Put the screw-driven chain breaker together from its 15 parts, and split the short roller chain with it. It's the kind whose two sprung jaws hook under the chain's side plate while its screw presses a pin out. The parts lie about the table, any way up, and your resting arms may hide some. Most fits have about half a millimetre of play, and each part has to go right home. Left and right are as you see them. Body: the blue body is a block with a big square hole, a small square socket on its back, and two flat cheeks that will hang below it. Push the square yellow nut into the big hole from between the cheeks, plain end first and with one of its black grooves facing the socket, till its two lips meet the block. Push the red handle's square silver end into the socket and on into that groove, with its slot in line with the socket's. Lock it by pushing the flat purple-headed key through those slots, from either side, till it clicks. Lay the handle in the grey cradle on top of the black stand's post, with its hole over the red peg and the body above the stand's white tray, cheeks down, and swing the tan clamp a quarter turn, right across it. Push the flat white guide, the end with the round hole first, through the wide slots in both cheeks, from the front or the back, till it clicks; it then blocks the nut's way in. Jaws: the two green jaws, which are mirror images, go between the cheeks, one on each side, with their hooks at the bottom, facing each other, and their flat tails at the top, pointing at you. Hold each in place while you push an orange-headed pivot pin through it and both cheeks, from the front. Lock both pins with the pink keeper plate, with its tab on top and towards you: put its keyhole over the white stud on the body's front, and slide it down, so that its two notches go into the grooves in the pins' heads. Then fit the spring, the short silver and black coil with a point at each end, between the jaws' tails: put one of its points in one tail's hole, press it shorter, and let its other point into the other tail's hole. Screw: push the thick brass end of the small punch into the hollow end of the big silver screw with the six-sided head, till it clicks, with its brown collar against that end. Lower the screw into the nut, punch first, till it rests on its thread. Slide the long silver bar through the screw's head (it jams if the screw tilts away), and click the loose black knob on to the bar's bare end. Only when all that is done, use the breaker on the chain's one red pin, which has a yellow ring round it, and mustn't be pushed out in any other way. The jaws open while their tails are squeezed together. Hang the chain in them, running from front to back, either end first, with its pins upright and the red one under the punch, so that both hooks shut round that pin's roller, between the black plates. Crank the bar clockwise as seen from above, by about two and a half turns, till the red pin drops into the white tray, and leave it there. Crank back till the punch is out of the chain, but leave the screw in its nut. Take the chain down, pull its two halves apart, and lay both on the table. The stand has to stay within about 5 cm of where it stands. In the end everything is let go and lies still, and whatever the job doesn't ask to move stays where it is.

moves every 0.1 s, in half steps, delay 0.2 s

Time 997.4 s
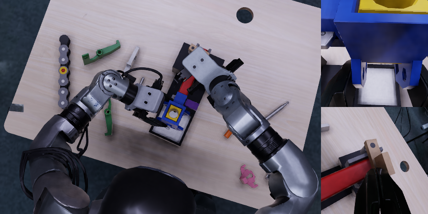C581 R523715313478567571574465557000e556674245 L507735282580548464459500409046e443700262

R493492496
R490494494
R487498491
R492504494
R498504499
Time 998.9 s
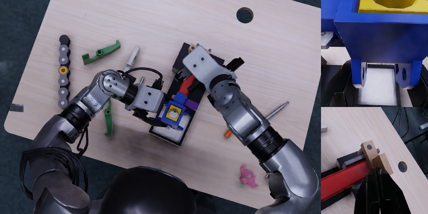C581 R523714314478567571574464556000e556674245 L507735282580548464459500409046e443700262

R505496505
R503496505
R505496505
R505496505
R503496505
R505496505
R505496505
R505496505
R505496505
R505496505
R505496505
R505496505
R505496505
R505496505
R503496505
R503496505 L500500500498500500514
R503496503 L500500500498500500511
R503496503 L500498500500500500509
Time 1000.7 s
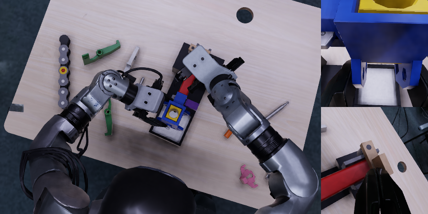C581 R523714314479567572574463556000e556674245 L507735282580548464459500409046e443700261

R500498502 L509486502505502495500
R502498501 L509486504505502495500
R503498503 L509486504505502495500
R500498502 L509486504507502494500
R503498503 L509486504507502494500
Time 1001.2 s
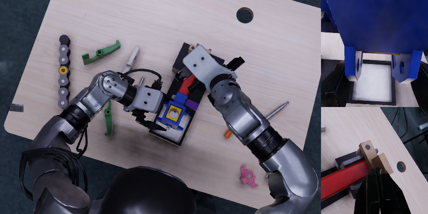C581 R523714314479566572574463556000e556674245 L505737281578550463460495409056e443700261

R501496504 L509486504507502494500
R500498502 L509484504504502493500
R502498501 L509484504504502493500
R503496503 L509486504504502493500
R500498502 L509486504504502493500
R502498501 L509484504504502493500
R503498503 L509484504506502492500
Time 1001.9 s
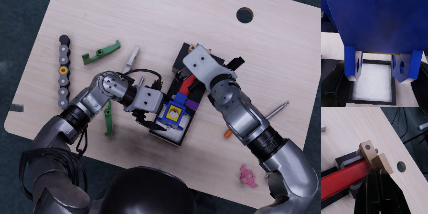C581 R523714314479566572574463556000e556674245 L505737281578550463460495408056e443700261

R500498502 L509484504506502492500
R503498503 L511484503506502492500
R503496503 L509484504504502493500
R500498502 L509484504504504493500
R502498501 L509484504504504493500
R502498501 L509484504504502493500
R501496504 L511482503506502492500
R503498503 L511482503506502492500
R503498503 L512482505506502492500
